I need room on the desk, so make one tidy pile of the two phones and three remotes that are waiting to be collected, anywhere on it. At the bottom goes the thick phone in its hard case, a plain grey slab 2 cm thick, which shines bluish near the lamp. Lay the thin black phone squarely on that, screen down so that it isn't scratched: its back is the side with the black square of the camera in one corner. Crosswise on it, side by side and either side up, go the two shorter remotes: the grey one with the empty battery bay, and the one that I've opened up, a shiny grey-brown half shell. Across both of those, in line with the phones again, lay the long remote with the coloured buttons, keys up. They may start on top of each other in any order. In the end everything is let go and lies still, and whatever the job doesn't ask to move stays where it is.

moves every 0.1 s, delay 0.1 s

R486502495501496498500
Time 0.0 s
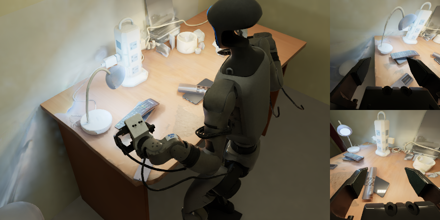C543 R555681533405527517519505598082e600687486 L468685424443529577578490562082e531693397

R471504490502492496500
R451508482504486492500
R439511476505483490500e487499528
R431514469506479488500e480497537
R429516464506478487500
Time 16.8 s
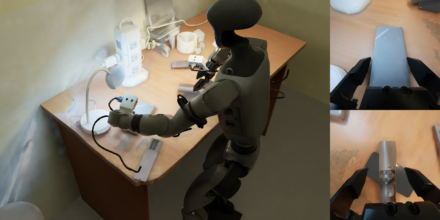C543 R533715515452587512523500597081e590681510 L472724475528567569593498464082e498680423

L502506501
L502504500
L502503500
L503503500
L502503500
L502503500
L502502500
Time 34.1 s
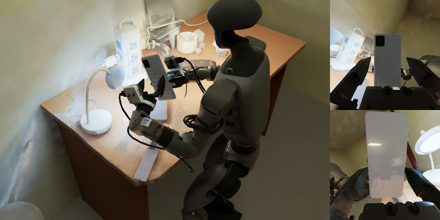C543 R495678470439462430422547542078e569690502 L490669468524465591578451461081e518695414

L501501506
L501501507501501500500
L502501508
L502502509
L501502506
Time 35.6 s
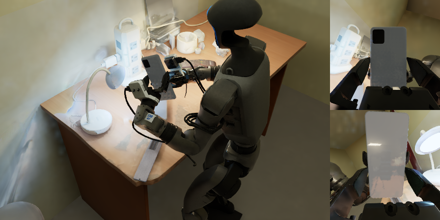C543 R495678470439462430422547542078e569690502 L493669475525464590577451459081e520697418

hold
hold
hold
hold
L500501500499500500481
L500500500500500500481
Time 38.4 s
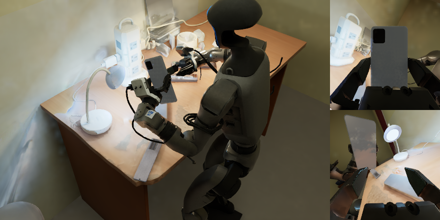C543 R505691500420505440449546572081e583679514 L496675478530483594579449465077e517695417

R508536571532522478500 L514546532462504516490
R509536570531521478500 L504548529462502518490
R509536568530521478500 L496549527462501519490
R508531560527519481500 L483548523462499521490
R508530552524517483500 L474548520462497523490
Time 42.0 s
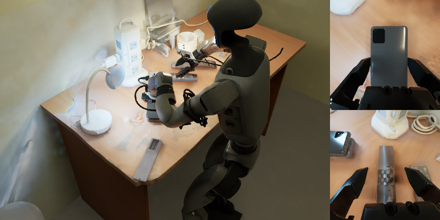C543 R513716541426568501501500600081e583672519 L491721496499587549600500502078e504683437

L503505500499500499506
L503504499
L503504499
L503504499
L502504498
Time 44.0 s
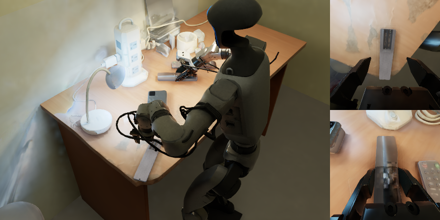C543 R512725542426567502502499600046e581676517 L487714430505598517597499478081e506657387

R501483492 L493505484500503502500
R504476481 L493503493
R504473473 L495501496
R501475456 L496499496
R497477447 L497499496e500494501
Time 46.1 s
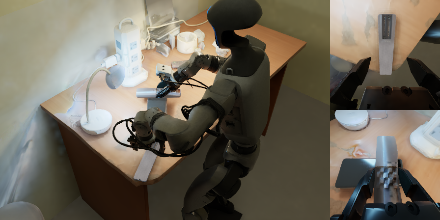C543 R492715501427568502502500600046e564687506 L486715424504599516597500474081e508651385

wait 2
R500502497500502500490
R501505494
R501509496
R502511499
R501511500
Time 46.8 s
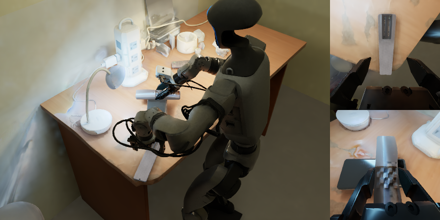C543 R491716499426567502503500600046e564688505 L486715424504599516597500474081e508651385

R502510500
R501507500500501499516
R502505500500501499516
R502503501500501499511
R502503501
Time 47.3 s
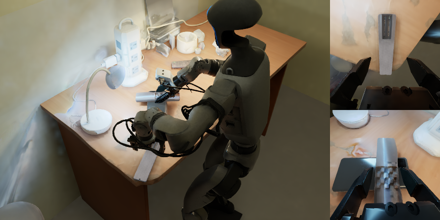C543 R491718499426567503504500600060e565688504 L486715424504599516597500474081e508651385

R502503501
R502503501
R502502501
R501490506 L499503502500500500486
R501478512500500498500 L498505504500501500486
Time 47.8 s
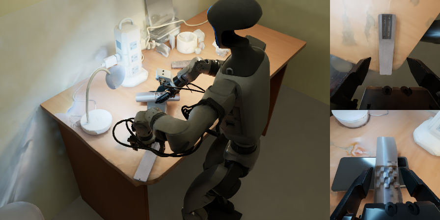C543 R491719500427568503504500600060e565687505 L486715424504599516597500474078e508651385

R501473534500500497521 L497511504500501500492
R502476551499499495521 L497516502
R507485566499500493512 L498520500
R511491568497500492500 L499521499
R517494569497500492500 L499518497
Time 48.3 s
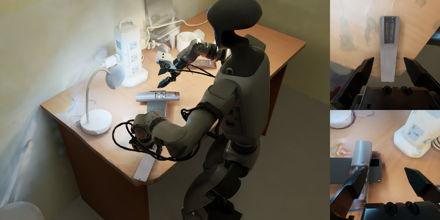C543 R494711519432574504504498600081e565678515 L485721427505598517597500474068e507658386

R521495569498500492500 L499514499
R530498568499500492500 L499509499
R536500567500501492500 L500507500
R540501562500501492500 L499503501500501501462
R542502556500500493500 L500502501500501501462
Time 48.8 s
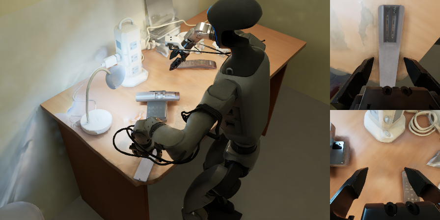C543 R508710548443582501503501600081e569664524 L485726426505599516597499474061e507661387

R542503548501500494500 L500501501500501501476
R540503541501501495500 L500501501500501501486
R529505529502501496500 L500501501500501501486
R521507521502501498500 L500501501500501501486
R511504512 L501491506500504500490
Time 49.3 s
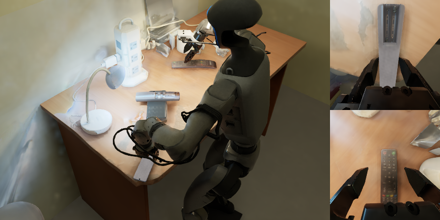C543 R524713563450587501503501600081e569661526 L485726426504599516597500474044e507662387

R504500507 L502481511500507500490
R501496505 L505475528500519499490
R500496504 L507476540499528499490
R500496503 L509481550498535500490
R501496504 L511486548496536499490
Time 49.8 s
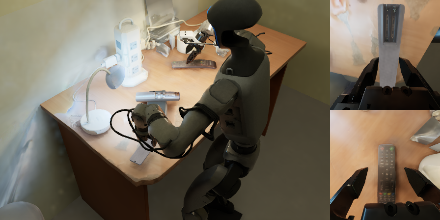C543 R526715565451587501502500600081e568661525 L485717439507598518587503451044e502663393

R501497503 L511489549496537499490
R501497502 L509491548496537500490
R500498502 L508493548497538500490
L506493549497538500490
L505495547497535500490e489488554
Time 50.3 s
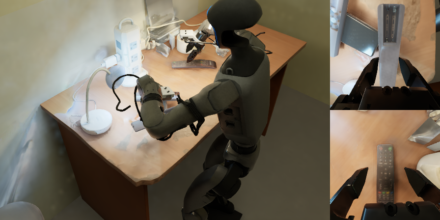C543 R526714566451587502503499600081e568661525 L491712464515598510545502411044e493667414

L503496543498532501490e494484552
L503500533498525499490
L505504527499521498490
L502507518499513499490
L500509512500508500490e503493518
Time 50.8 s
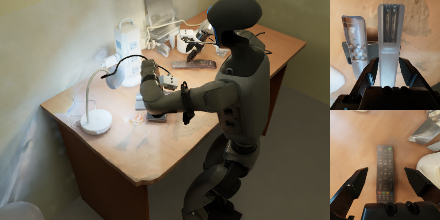C543 R526714566450587502503500600081e568661525 L494712480517599501504500400044e492664434

L499505507500504500490e501492509
L500501503
L502498503
L501495503
L502495504
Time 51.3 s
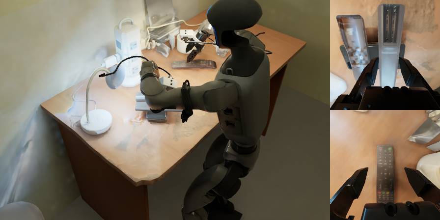C543 R526714566450587502503500600081e568661525 L494715482517599499499499400044e493663437

L502495504
L501496503
L500497501
hold
hold
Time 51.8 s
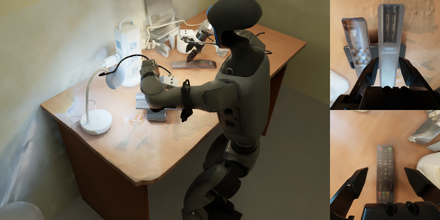C543 R526714566450587502503500600081e568661525 L494714483517599500499500400044e493663438

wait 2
L499504502500498501490
L498509505501497501490
L497512504500497501490
L498514501
L498511499
L499509498
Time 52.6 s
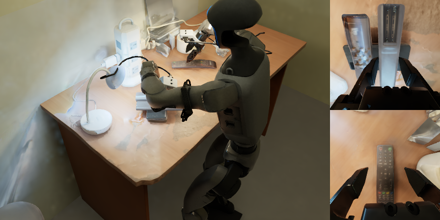C543 R526714566450587502503500600081e567661525 L494717484518598501501501400044e494664439

L500506498500500500514e499496501
L500504498500500500508e499496501
L501502499
L502503499
L501502499
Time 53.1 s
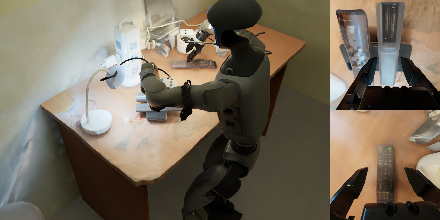C543 R526714566450587502503500600081e568661525 L493718484517599501502501400052e493663439

L501502499
L500502499
R508502500500500500492 L501489496500498500500
R516505500500499500492 L501476493501496499500
R521511500500498500495 L504469479504489497530
R519515500 L507469471508483494530
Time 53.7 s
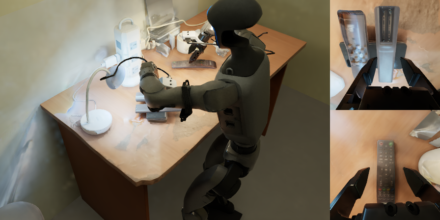C543 R530716565451587501502500600074e570662525 L493715481517599502506501400058e492661434

R512517501 L503472456512472491517
R506517501 L497473449516464489500
R503514501 L483475452518461488500
R504511503 L472476461519462489500
R504508502 L462479474517467490500
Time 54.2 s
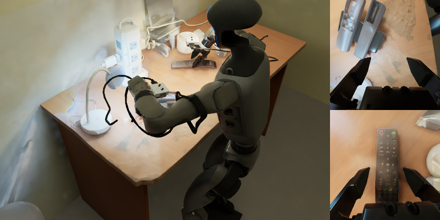C543 R533722565449586501501500600074e570665524 L487705458523593528555512417081e493655405

R505507501 L456482480515471492500
R505505501500500498461 L459487488512477494500
R503504500500500498461 L464491489509481496500
R504503501500500498475 L479494494505489498500
R504502500500499498484 L490496497502495499500
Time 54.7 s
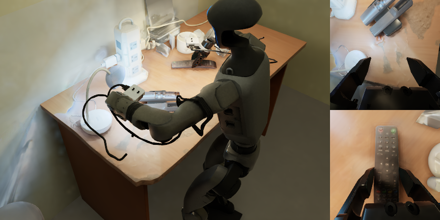C543 R533724565449586501502500600052e568666524 L471699451517584551583515446081e497654397

R504502500500499498484 L497498499
R504503499500500498484 L498498499
R503496499 L498497500
R503490499 L498497500
R496481490499495500490 L498498500
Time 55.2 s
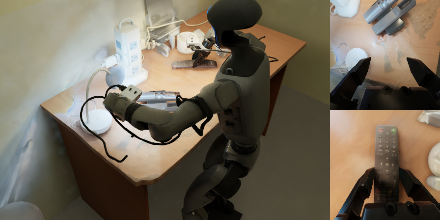C543 R534723565452587500501500600052e569665524 L470699451517584552584515448081e497654397

R487472483500490502490
R476470465500479503490
R468473450499471503490
R464479440499466502490
R465483437499464501490
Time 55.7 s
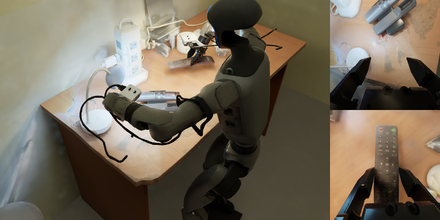C543 R527714553453587487475500597052e576660525 L469699451517584552584515448081e497654397

R466485439500464501490
R467488439500463501490
R468491439500463501490e471510495
R468492439501463501490e465511492
R468492440501463502490
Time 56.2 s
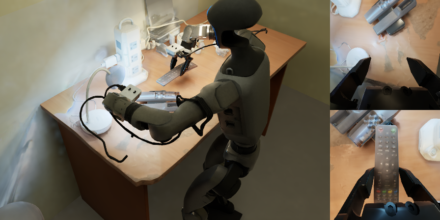C543 R510709525467586462427503569052e566661525 L469699451517584552584515448081e497654397

R468490444502464502490
R470494446501466501490
R472497449501467501490
R477499458500472501490
R481500468501478501490
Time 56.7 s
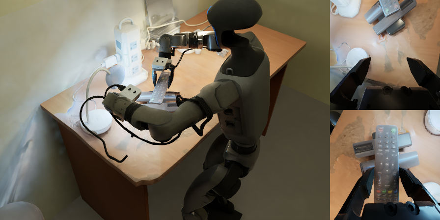C543 R495707500490586450402501521052e547663517 L469699451517584552584515448081e496654398

R486502481501486501490
R490504486500490501490
R494502495500495501490
R496498497
R496495498
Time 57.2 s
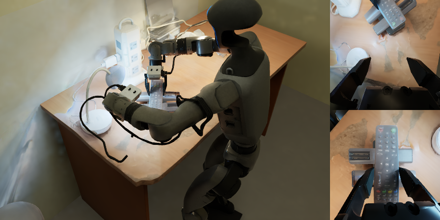C543 R491710493500586450400502503052e537663509 L469699451517584552584515448081e496654398

R496494497
R496495497
R496495496
R497496497
R498497498
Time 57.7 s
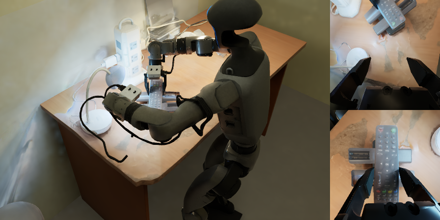C543 R491709492500587450400501502052e536662509 L469699451517584552584515448081e496654398

R499498499
R499498499
hold
hold
hold
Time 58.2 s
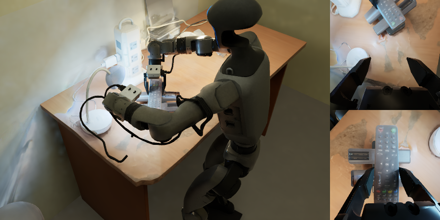C543 R490709492500587450400501502052e536662509 L469699451517584552584515448081e496654398

hold
R501505498
R502509496
R502513497
R502515499
R502514501
R503513503
R503509502501501499516
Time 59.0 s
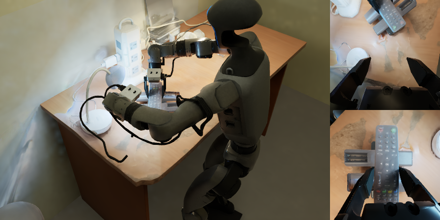C543 R490712490499586449400500501052e536664508 L469699451517584552584515448081e496654398

R502507502501501499516
R502505502501501499512
R503505502
R503505502
R503505502
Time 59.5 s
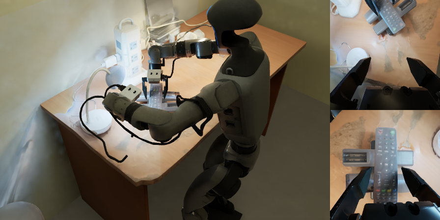C543 R490713490499586449400500502066e536664507 L469699451517584552584515448081e496654398

R502504502
R501492502
R501481501
R500470499499500500516
R499463496498499501516e501477512
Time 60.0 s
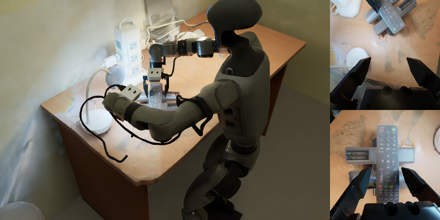C543 R491711492500587451400501503069e537663509 L469699451517584552584515448081e496654398

R498466496498499501509e500477510
R502475494
R502488494
R500492498
R499495498
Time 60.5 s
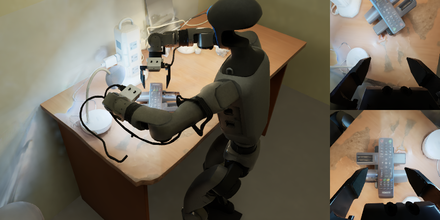C543 R491700491499587450400500502081e538657513 L469699451517584552584515448081e496654398

R499496498
R499496498
R499496498
R499497499
R499498500
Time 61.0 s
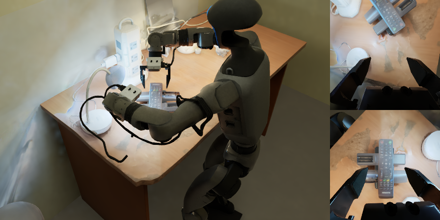C543 R491699491499586450400501502081e538656513 L469699451517584552584515448081e496654398

hold
hold
hold
hold
hold
hold
